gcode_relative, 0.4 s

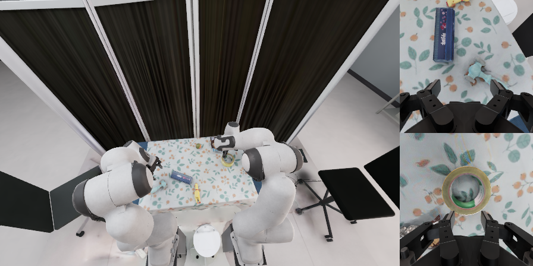R 531 -186 98, -6 7 -100, -94 32 8, 46. L 375 314 123, -14 -35 -93, -93 38 0, 85. Camera -95 15 1133, 64 -1 -77, -3 -100 -2

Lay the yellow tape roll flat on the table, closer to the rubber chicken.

T1 G91 G1 X8.4 Y-16.2 Z-4.2 A-0.9 B-1.2 C0.3 S46.1
T2 G91 G1 X0.0 Y0.0 Z0.0 A0.0 B0.0 C0.0 S84.8
